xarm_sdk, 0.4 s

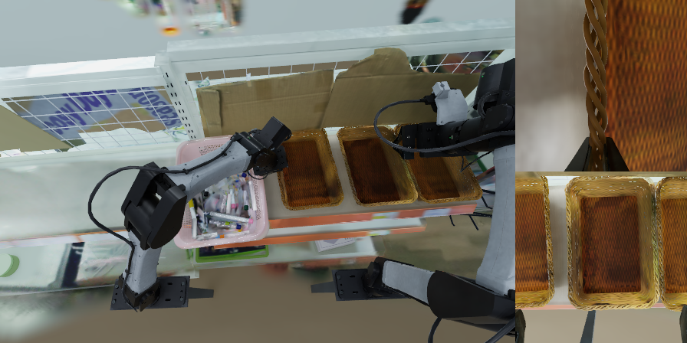R 273 -363 306, 45 2 -89, 4 -100 -1, 97. L 353 -66 67, 26 -35 -90, 7 -93 37, 9. Camera -16 -4 790, 44 0 -90, -4 -100 -2
right.set_servo_cartesian([272.9, -362.6, 305.6, -179.6, -27.1, 2.0])
right.set_gripper_position(840)
left.set_servo_cartesian([353.1, -65.8, 66.8, 157.5, -12.8, 9.3])
left.set_gripper_position(77)

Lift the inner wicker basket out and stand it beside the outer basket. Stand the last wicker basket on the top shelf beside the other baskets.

right.set_servo_cartesian([272.9, -362.6, 305.6, -179.5, -27.0, 2.1])
right.set_gripper_position(850)
left.set_servo_cartesian([349.1, -69.5, 62.5, 157.3, -12.0, 7.8])
left.set_gripper_position(1)
